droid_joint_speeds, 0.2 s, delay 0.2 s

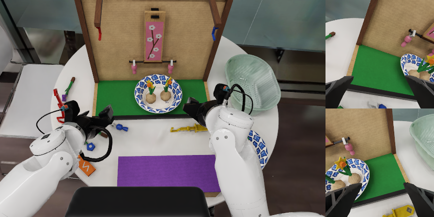R joints -93 -76 84 -127 61 55 -53, 457 -198 162, 80 -5 -59, -20 -96 -19, 56. L joints 96 -51 -68 -120 -73 16 40, 460 131 123, 86 -21 -47, 1 -91 42, 70. Camera 3 -3 847, 53 -8 -84, -6 -100 6

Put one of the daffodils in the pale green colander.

[0.45, -0.32, -0.54, 0.51, -0.31, -0.49, -0.56, 0.35, 0.00, 0.00, 0.00, 0.00, 0.00, 0.00, 0.00, 0.00]
